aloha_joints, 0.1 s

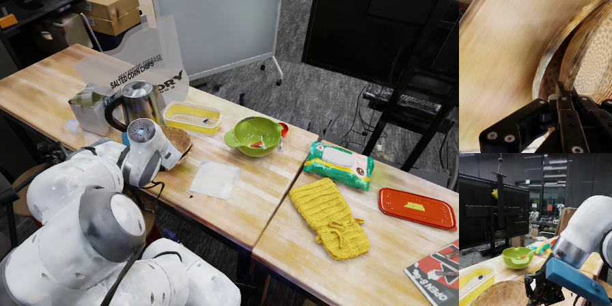R joints 15 -31 61 -154 53 161 64, 203 456 64, 28 42 -86, 48 72 51, 4. Camera -95 -254 860, 45 52 -73, 75 -66 0
[0.260, -0.541, 1.057, -2.690, 0.930, 2.808, 1.119, 0.05]

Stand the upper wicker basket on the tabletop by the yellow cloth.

[0.293, -0.660, 0.973, -2.682, 0.903, 2.663, 1.135, 0.01]
